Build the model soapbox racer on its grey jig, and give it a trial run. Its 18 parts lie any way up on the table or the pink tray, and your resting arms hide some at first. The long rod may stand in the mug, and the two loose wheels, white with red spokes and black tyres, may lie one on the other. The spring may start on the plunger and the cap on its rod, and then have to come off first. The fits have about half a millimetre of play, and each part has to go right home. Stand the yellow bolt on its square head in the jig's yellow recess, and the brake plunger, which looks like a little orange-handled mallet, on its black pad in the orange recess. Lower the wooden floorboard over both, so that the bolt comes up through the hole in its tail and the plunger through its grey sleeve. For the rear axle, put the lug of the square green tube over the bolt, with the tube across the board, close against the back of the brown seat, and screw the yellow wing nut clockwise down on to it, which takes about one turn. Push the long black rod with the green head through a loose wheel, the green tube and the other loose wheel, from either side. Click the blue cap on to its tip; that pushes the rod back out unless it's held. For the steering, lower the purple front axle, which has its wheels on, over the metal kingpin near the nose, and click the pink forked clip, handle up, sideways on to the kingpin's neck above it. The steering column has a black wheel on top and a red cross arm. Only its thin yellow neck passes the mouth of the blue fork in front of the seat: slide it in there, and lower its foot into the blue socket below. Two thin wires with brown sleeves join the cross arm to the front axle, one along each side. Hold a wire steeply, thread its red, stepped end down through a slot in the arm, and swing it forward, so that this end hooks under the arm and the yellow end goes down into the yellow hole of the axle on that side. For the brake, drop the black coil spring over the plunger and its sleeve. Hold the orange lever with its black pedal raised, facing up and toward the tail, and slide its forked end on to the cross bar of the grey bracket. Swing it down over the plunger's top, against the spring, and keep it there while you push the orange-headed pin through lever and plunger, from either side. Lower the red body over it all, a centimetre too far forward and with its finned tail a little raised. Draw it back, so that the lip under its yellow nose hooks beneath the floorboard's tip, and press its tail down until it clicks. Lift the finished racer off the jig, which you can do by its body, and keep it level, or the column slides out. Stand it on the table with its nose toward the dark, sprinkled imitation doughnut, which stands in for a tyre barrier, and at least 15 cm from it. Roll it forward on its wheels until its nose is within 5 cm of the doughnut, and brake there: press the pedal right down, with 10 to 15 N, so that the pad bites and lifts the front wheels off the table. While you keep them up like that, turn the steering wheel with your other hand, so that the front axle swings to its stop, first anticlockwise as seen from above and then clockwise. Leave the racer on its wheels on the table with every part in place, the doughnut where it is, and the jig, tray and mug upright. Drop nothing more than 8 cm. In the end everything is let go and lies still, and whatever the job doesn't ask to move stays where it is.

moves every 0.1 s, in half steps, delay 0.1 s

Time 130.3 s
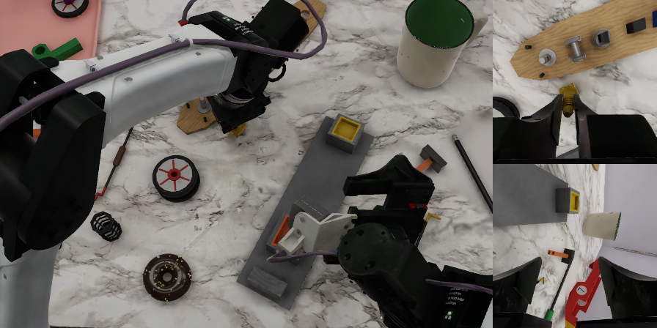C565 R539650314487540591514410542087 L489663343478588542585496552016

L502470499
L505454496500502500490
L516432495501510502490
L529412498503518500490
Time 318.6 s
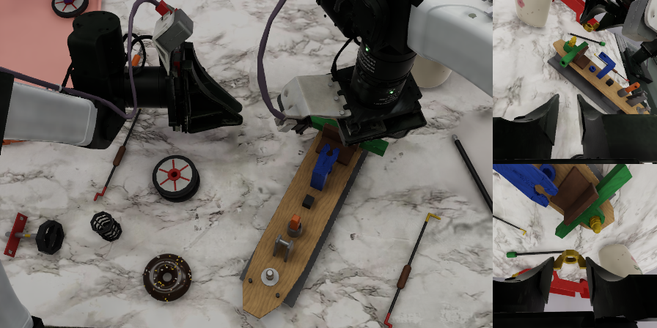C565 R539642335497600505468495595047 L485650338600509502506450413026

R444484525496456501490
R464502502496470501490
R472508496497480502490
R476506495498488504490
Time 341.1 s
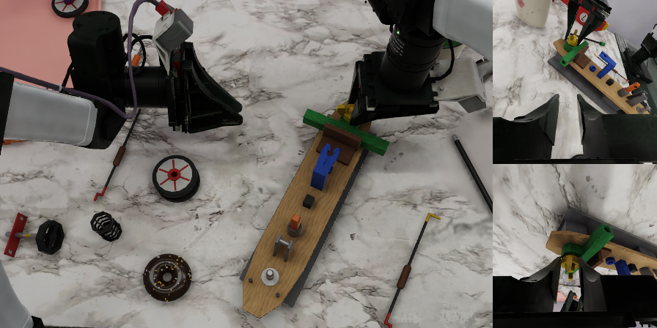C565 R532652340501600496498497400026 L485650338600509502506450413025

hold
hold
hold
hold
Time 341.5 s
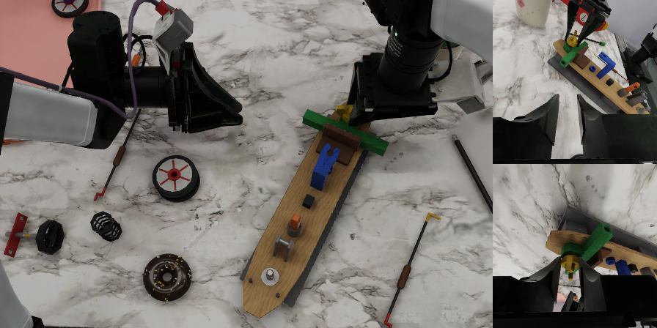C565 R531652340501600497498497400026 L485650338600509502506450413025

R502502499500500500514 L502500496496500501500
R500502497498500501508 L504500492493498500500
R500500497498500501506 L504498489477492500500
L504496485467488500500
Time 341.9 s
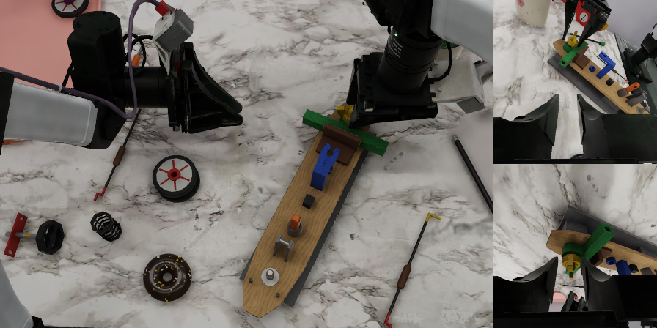C565 R531652340501600498498498400034 L485650338600509502506449414025

R502490496 L503494478446478498500
R502480496 L507488472432472499500
R499458496 L509478468418466497500
R499438498 L513466470412462496500
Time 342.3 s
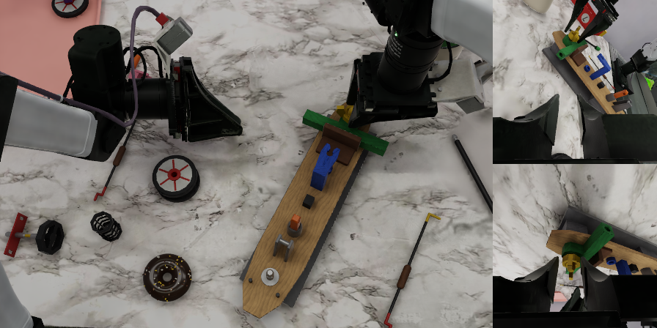C565 R531652340501600497498497400033 L485651332599512507514427433025

R494420502500492500500 L512464473412460496500
R493414498500486500500 L511468474412460496500
R494430492497466500500 L509476478422464496500
R496448485495450496500 L506482481430468497500
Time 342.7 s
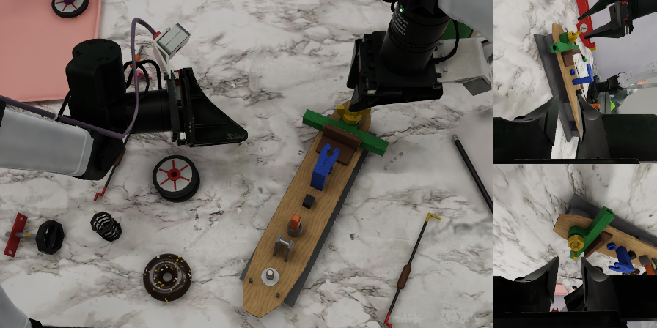C565 R530642342501600500500500400033 L488646326597517518522407471025

R500472483494426495500 L503488488449476499500
R501494484492408493500 L504490492464482499500
R499514486490394493500 L504492495480488500500
R500526487488388491500 L502492496490492500500
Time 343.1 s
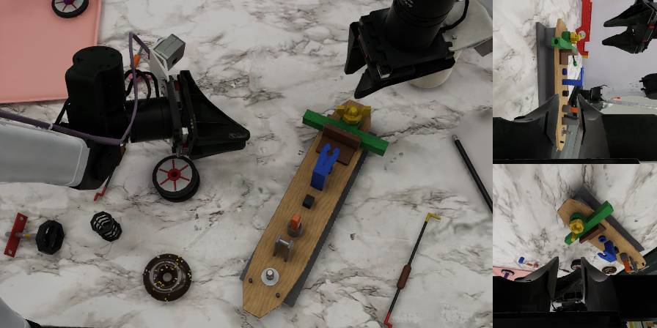C565 R530634341500600503530503405033 L489643324595522523523403497025

R500524490491384492500 L501492494494496499500
R499518488492380493500 L501490494
R500514490492380493500 L501490494
R501516492492380493500 L502490496
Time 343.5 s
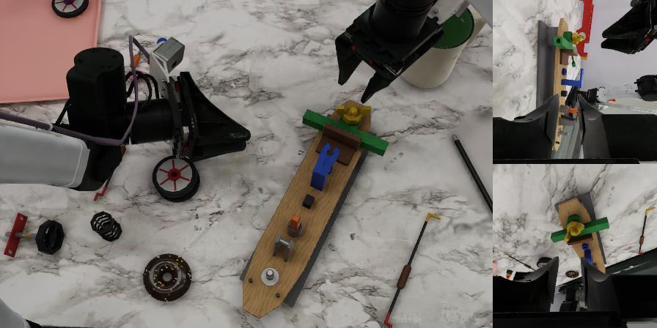C565 R529635340502600503573501432033 L489643324594523524523403502025

R502518493492380493500 L503494498
R504520492492380493500
R504520495492380493500
R505518496495380494500
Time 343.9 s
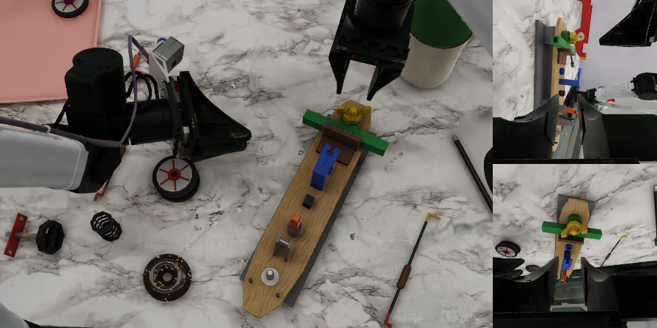C565 R529635339501600505598500479033 L489642323594523524523403502025

R504518499495380494500
R504518499495380494500
R502518503495380494500
R502520506495380494500
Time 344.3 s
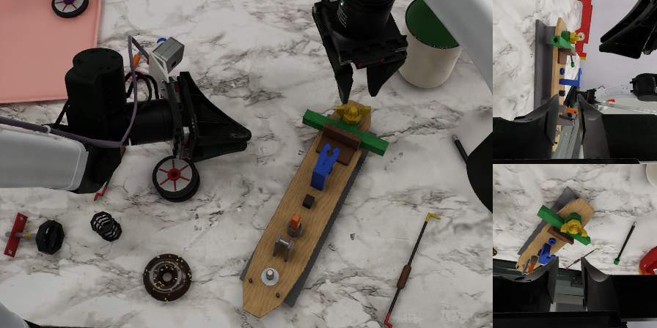C565 R530635338500600506595498532033 L489642323594523524523403502025

R502520506495380494500
R502520509496380495500
R502520509496382495500
R503522508496384495500
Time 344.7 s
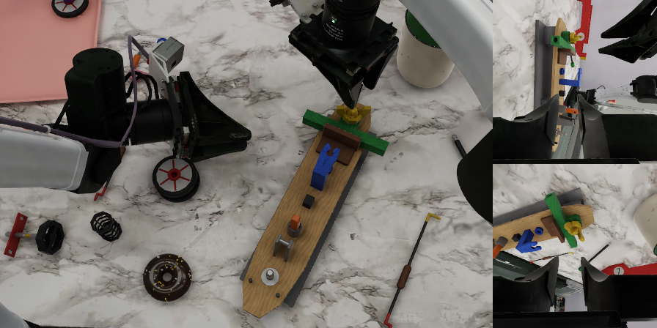C565 R530635339499600505565497576033 L489642323594522524523403502025

R499524508498394497500
R494520512503406500500
R489516516505426504500
R488518517506444505500
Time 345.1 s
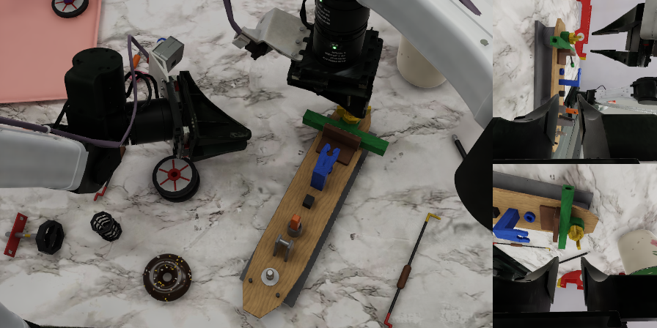C565 R531640338501600500523500597033 L489642323594522525523403501025

R486520518506464505500
R488522514506478505500
R490514513505488504500
R491504512505492504500
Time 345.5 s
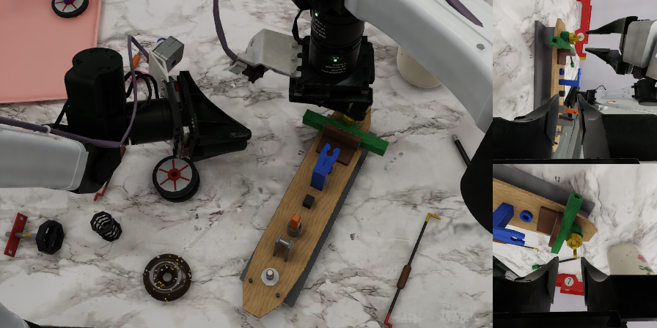C565 R530643339500600501506500600033 L489641323594522525523403501025

R491496512505494504500
R492494509504494505500
R493494508502496503500
R495494506502496503500
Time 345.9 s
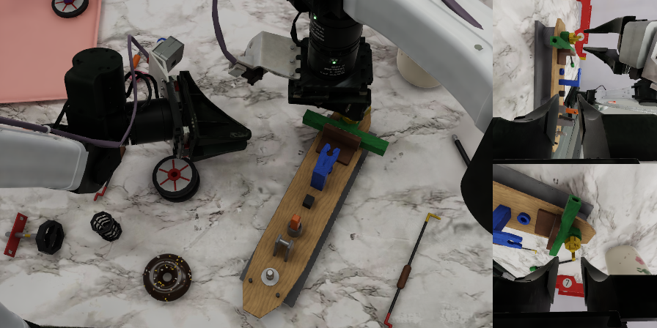C565 R530644340499600502505498600033 L489641323594522525523403501025

R495494506
R495494506
R494496505
R494494505
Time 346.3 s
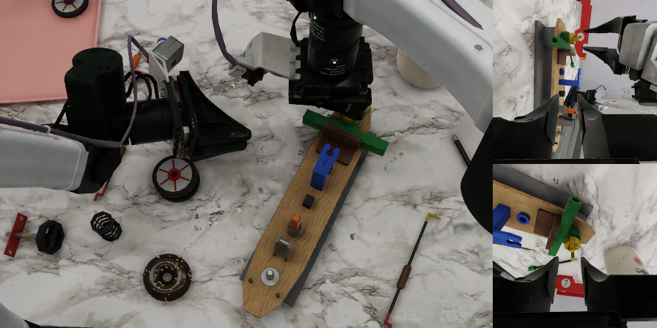C565 R530644340499600502504498600033 L489642323594522525523403501025

R495496504
R495496504
hold
hold
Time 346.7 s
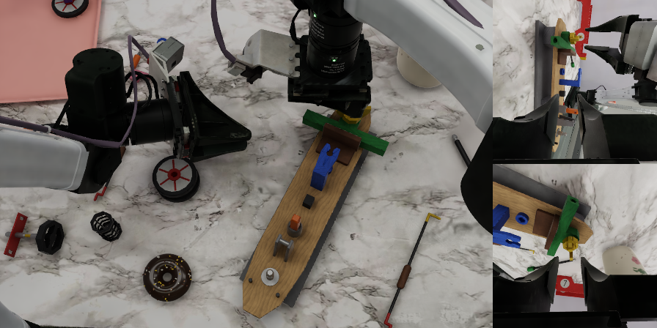C565 R529643341499600503503497600033 L489642323594522525523403502025

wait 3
R502510499
R502516499
R503526500
R505534496
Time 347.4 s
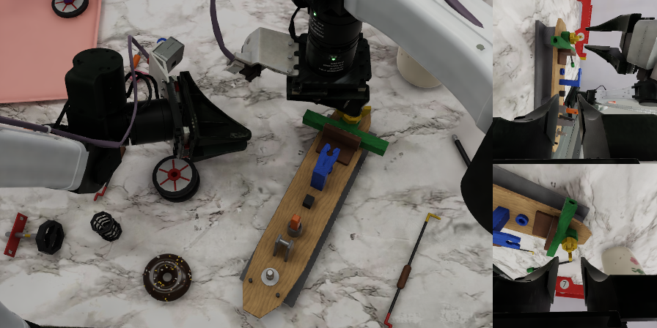C565 R528643341497600504503496600033 L489642323594522525523403502025

R508538494
R510536493
R506530495
R506530495
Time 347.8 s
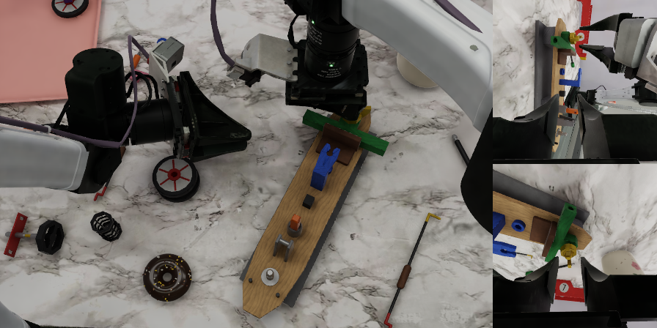C565 R528647341497600504503496600033 L489642323594522524523403501025

R508528494
R508524494
R510522493
R510518493
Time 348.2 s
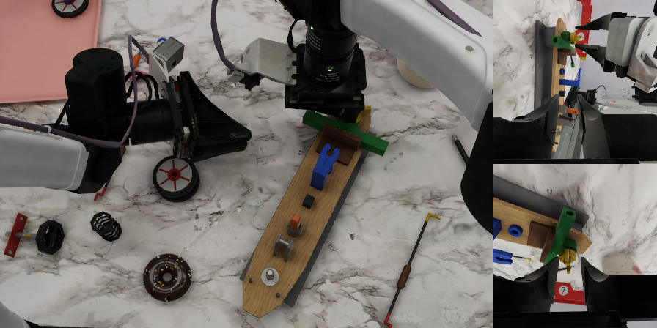C565 R528649342497600504503496600033 L489642323594522524523403501025

R510518490
R512516489
R512516489
R512514489
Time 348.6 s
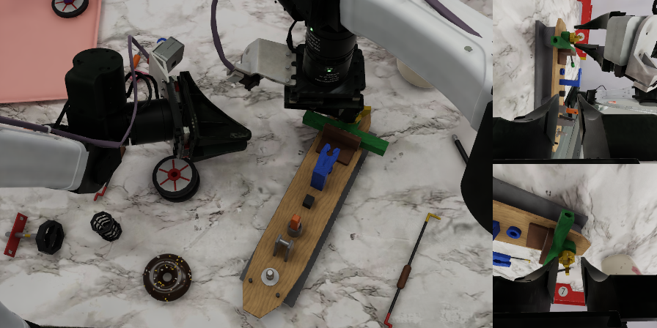C565 R528650342497600505503496600033 L489642323594522524523403501025

R512512489
R510510490
R510510493
R506508498
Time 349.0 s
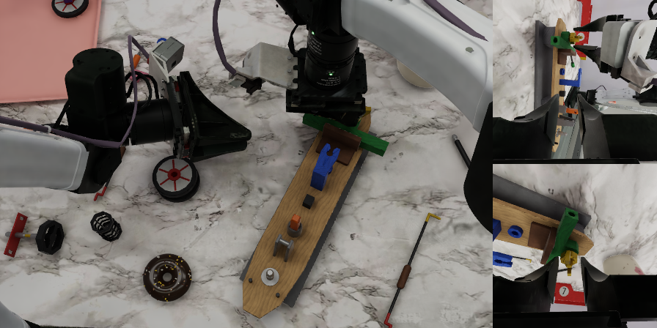C565 R529651341497600503503497600033 L489642323594522524523403501025

R504504502
R502502503
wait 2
R501502502500502500480
R501502502500502500480
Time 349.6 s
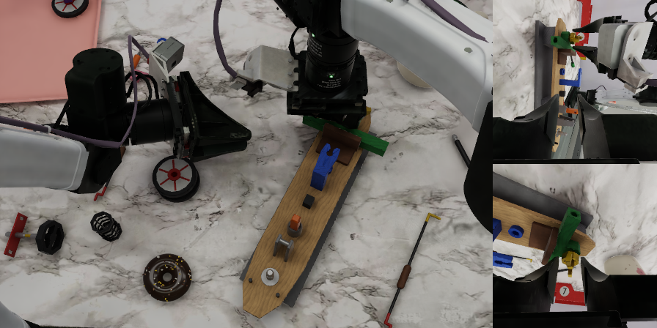C565 R529651340498600503503497600030 L489642323594522524523403501025

R500502500500502500485
R500502500500500500488
R500502500500500500488
R500502500500502500488
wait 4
R500502500500508500490
R501502502500514500490
R501502504500532500490
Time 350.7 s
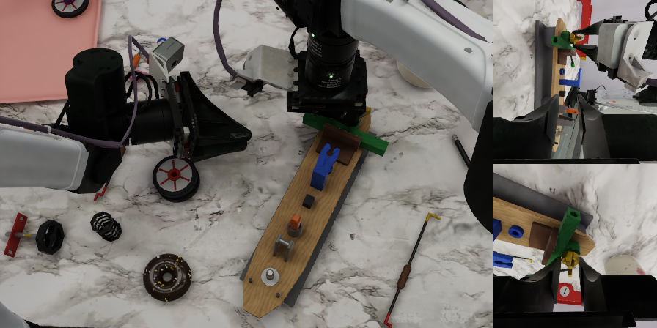C565 R529651340498600503504497600026 L489642323594522524523403501025

R501502504498548501490
R502502506498568501490
R502502509497582500490
R503504510497592500490
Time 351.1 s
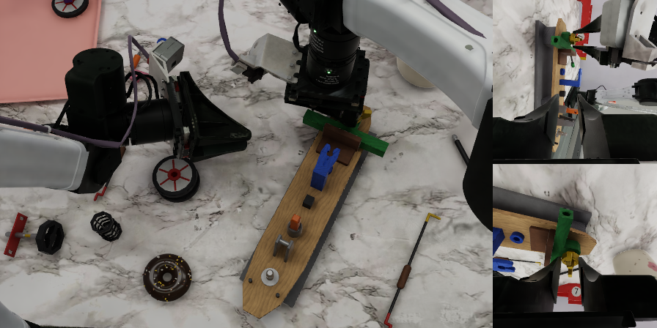C565 R529651340498600504523497597026 L489642323594522524523403501025

R504504512497598500490
R506504511497600500490
R506504508497600500490
R506504508499600498490
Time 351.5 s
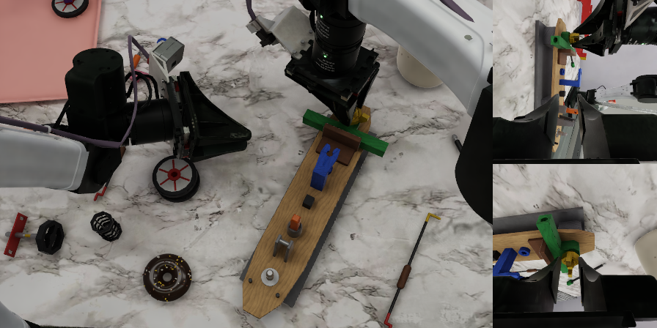C565 R529651341498600503561498579026 L489642323594522524523403501025

R509504508498600497490
R509504508498600497490
R508504507498598497490
R509504506498598497490
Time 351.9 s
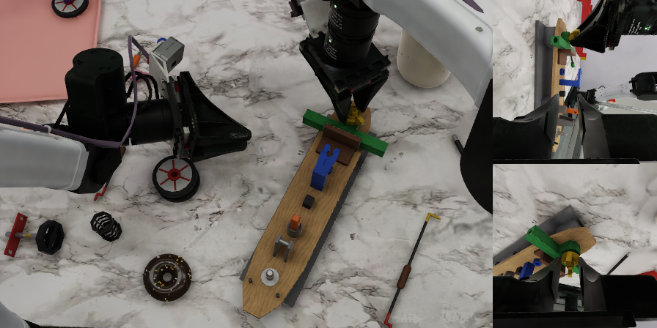C565 R530651341499600504590499544026 L489642323594522524523403501025

R511504504498600497490
R511504502496600498490
R510504500496600498490
R509504498499598498490
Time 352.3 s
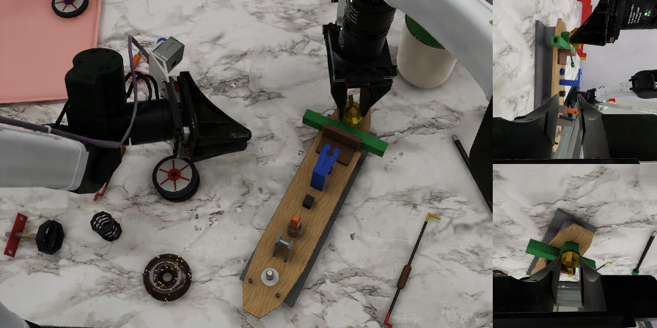C565 R531652341501600501600499501026 L489642323594522524523403501025

R510504500500600497490
R509504498499600496490
R508502497498598497490
R509504496498598497490
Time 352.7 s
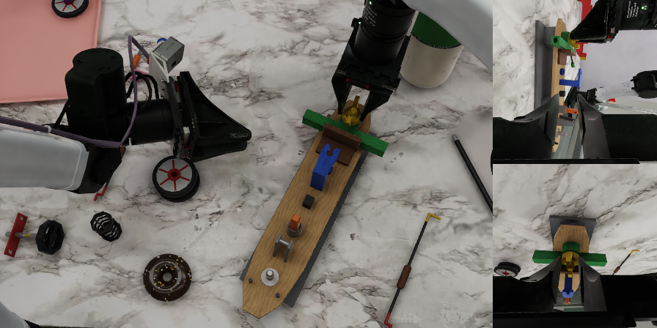C565 R531652341501600500590499457026 L489642323594522524523403501025

R509504496498598497490
R508504494498600497490
R508504494498600497490
R507504492498600497490
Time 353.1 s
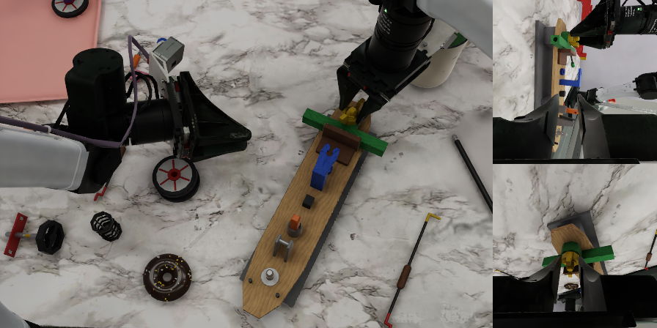C565 R531652340501600500564499423026 L489642323594522524523403501025

R504504489495602496490
R503504490493596498490
R503504490493590498490
R505504494496574498490
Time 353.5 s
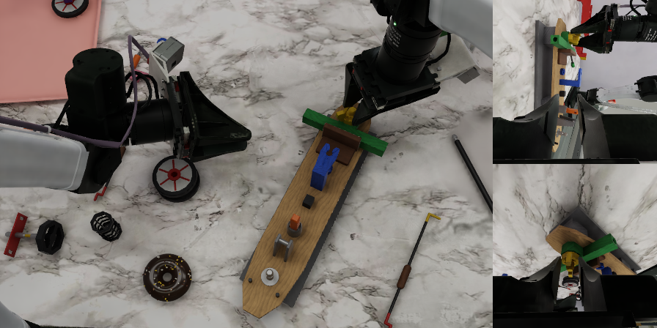C565 R531652340501600499527499404026 L489642323594522524523403501025

R504504495496560498490
R504504495498540497490
R503504498498528497490
R503504498498520497490
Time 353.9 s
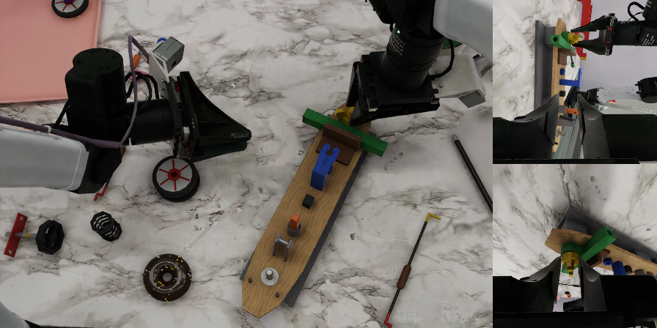C565 R531652340500600497505497400025 L489642323594522524523403501025

R503504498498516497490
R503504498498514497490
R503504498498512497490
R503504498499512496490
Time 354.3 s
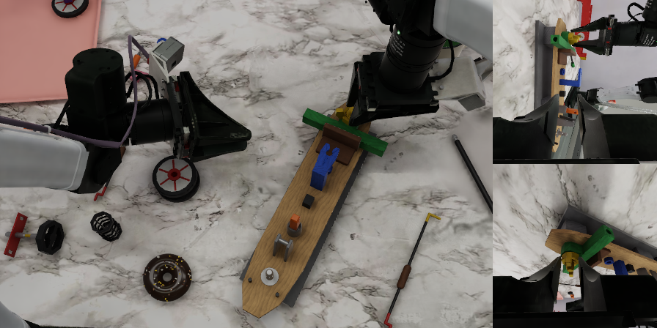C565 R531652340500600497501497400025 L489642323594522524523403501025

R503504498499508496490
R503504500500506497490
R503504500
R503504500
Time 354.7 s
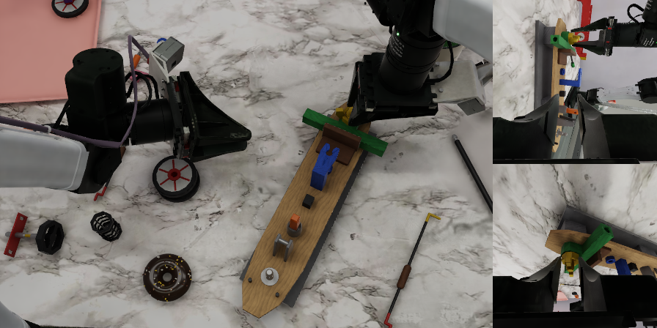C565 R531652339501600497497497400025 L489642323594522524523403501025

R503504500
R503504500
R503502500499498498514
R503504500499498498508
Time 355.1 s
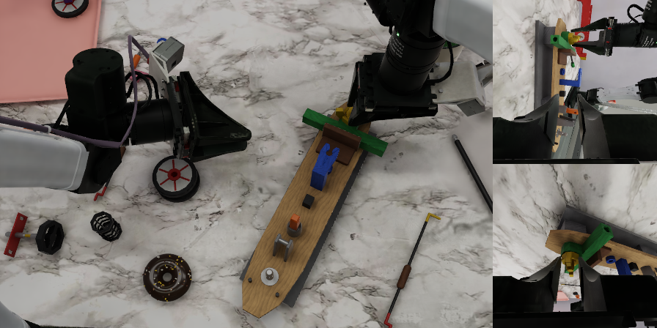C565 R531652339501600497496497400026 L489642323594522524523403501025

R503502500499496498506
R499502498500494500500
R498500497498492501500
R498500497498494501500
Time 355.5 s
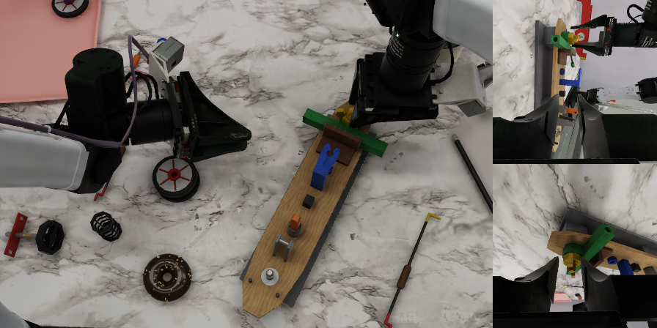C565 R532652340502600497494497400033 L489642323594522524523403501025

R499500496498494501500
R498500497498494501500
R498498497
R498486497
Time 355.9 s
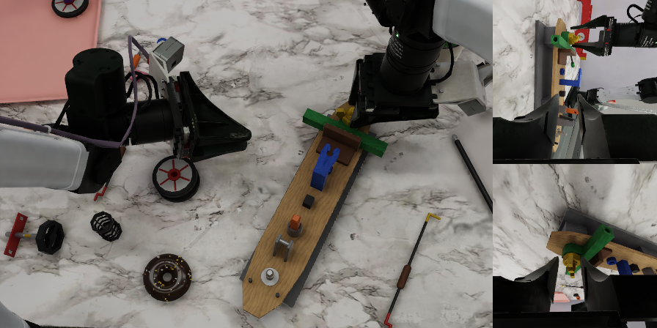C565 R532652340502600497496497400033 L489642323594522524523403501025

R499476498
R498458501498494501506
R498440504500490500506
R498426507501476502510
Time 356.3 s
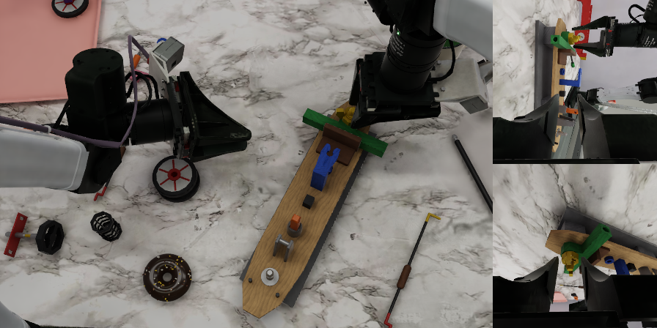C565 R532650340502600497498497400036 L489642323594522524523403501025

R500426500500464500506
R501438494496442498509
R500450490495426496506
R499464488495408496509
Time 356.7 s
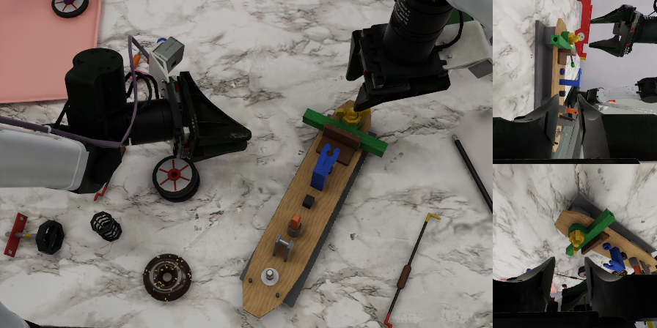C565 R531640342501600500516500401046 L489642323594522524523403501025

R500474487495398496506
R500482487495390496508
R499486488498386497505
R496492488498384497500
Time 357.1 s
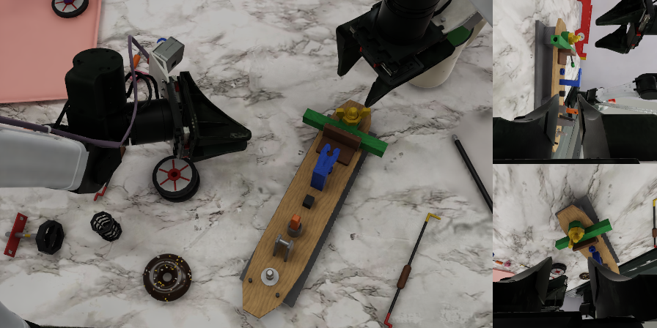C565 R531638342503600500558498419055 L489642323594522524523403501025

R493496488499384498500
R491504492500388500500
R494512495500396500500
R496516498500412500500
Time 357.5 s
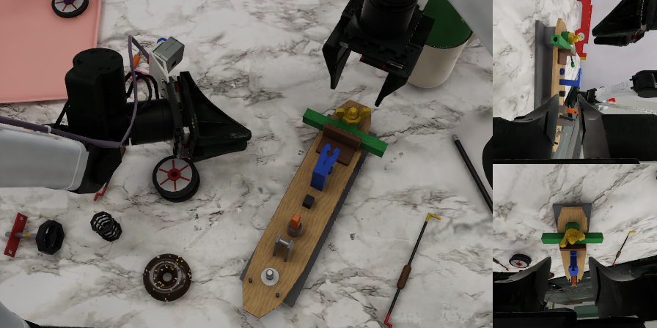C565 R531639341504600500591497459057 L489642323594522524523403501025

R494516502503426500500
R492508503504446502500
R490504507505462504500
R490502510505478504500
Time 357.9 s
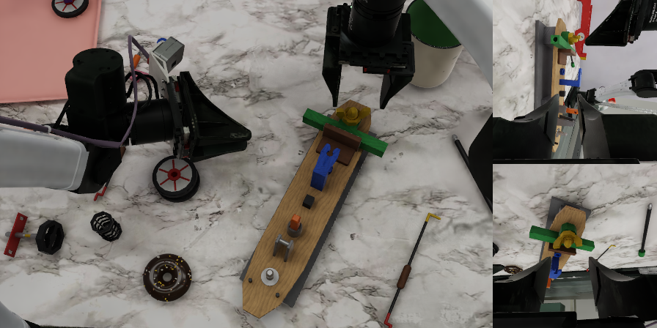C565 R532642339504600499600496492057 L489642323594522524523403501025

R490502510505488504500
R490500510505494504500
R489500508505496504500
R489500508
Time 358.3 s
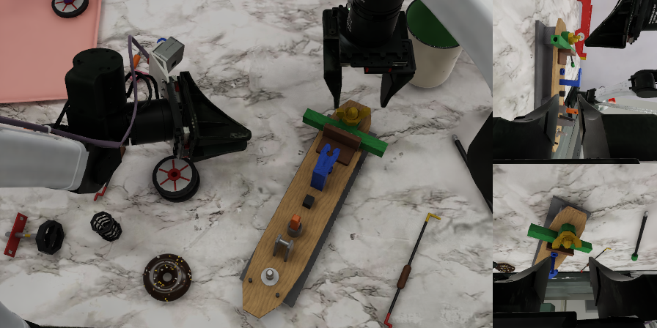C565 R532642340504600500600496499057 L489642323594522524523403501025

R489500508
R489500506
R492498503
R494498502
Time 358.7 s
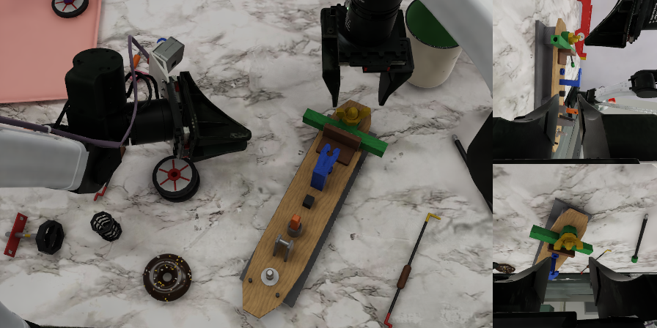C565 R531643341503600501600497500057 L489642323594522524523403501025

hold
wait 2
R500506500
R501514502
R503524500
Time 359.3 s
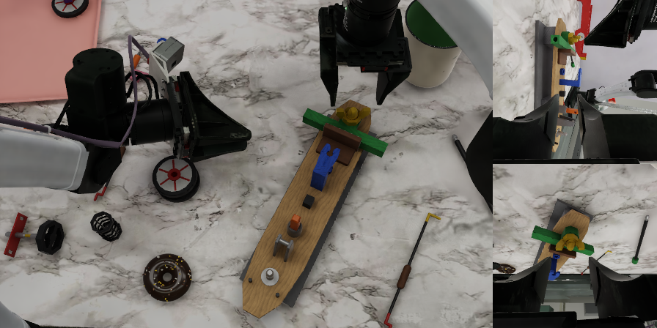C565 R531643341503600502600497500057 L489642323594522524523403501025

R503528498
R503524498
R501516502
R502512503
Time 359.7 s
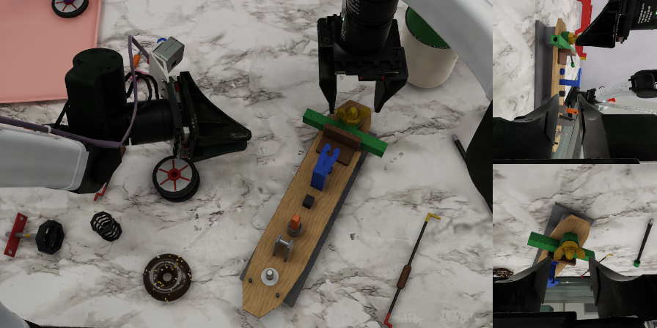C565 R531648341504600500600496500057 L489642323594522524523403501025

R502510503
R503508500
R503502500
R503500500
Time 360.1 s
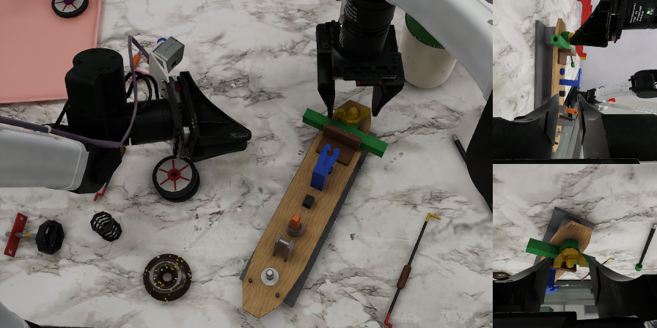C565 R531651341504600501600496500057 L489642323594522524523403501025

R503494500
R504492499
R505490496
R505490496
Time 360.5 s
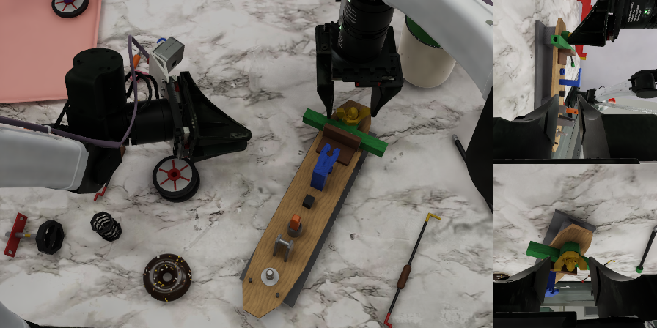C565 R531652341503600501600497500057 L489642323594522524523403501025

R505490496
R504486499
R503484500
R502484503
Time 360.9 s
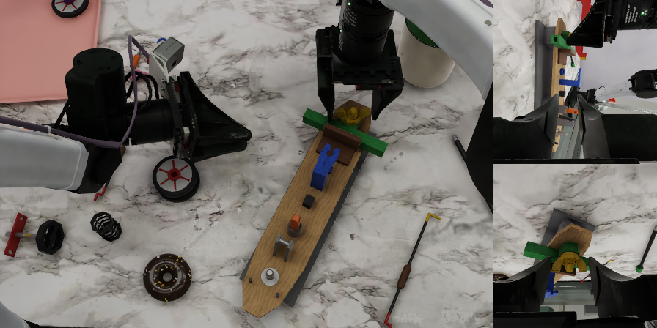C565 R531652340504600500600496500057 L489642323594522524523403501025

R502488503
R501494502
hold
hold
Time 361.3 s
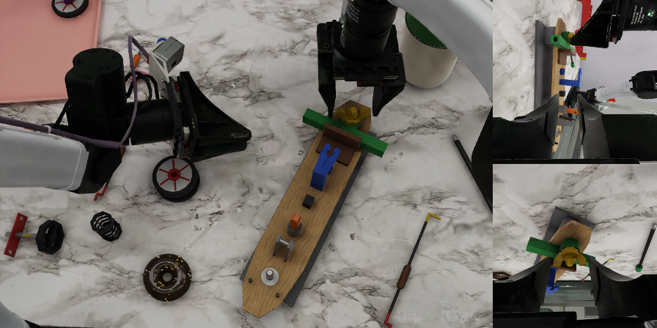C565 R531650341503600502600497500057 L489642323594522524523403501025

R503504500
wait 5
R500502500499500498478
R500502500499500498478
R500502500499500498483
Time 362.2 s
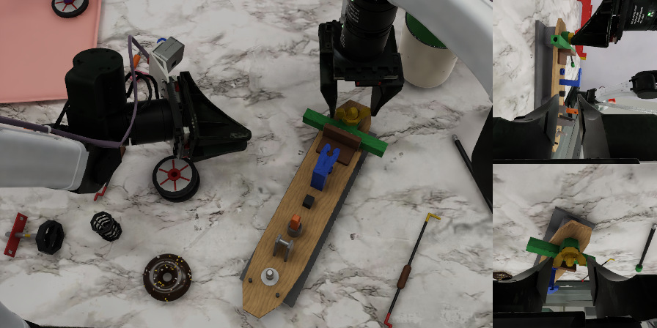C565 R531650341503600502600497500050 L489642323594522524523403501025

R500502500499500498488
R500502500499500498489
R500502500499500498489
hold
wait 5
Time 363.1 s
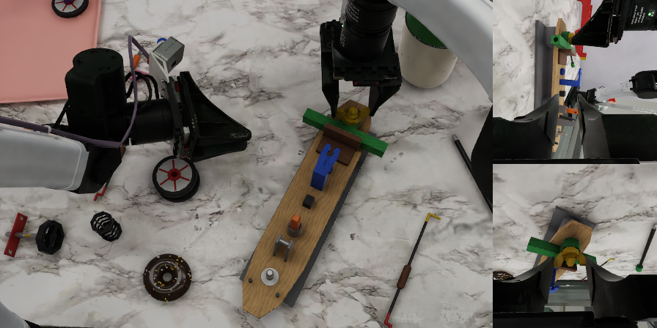C565 R531650341502600502600497500047 L489642323594522524523403501025

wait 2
R503502500500504500490
R504502502500508500490
R504502502500516500490
R503502500500522500490
